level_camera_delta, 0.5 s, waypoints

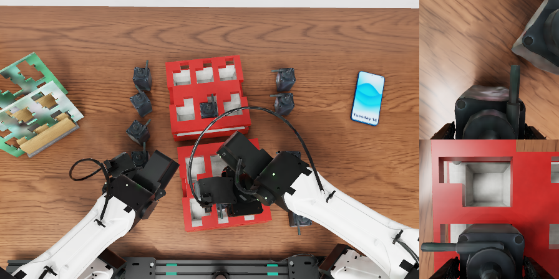R 41 780 125, -37 93 -4, -14 -1 99, 42. L -169 837 156, -22 93 29, 82 2 58, 41. Camera 903, 0 95 32, 100 0 0

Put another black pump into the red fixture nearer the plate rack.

R506540496500500499458 L505475505500498500459
